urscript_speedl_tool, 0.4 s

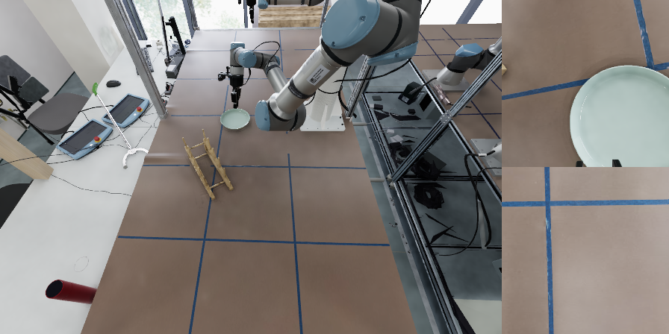R -14 821 1999, 6 100 3, 3 -4 100, 88. L -117 882 1061, -10 93 -36, 19 37 91, 30. Camera 1013, -3 82 58, 100 3 0

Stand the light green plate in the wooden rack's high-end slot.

speedl(in_tool([0.000, 0.000, 0.000, 0.00, 0.00, 0.00]), a=5) # right
rq_move(0) # right
speedl(in_tool([0.006, 0.059, -0.003, 0.03, -0.03, 0.00]), a=5) # left
rq_move(169) # left
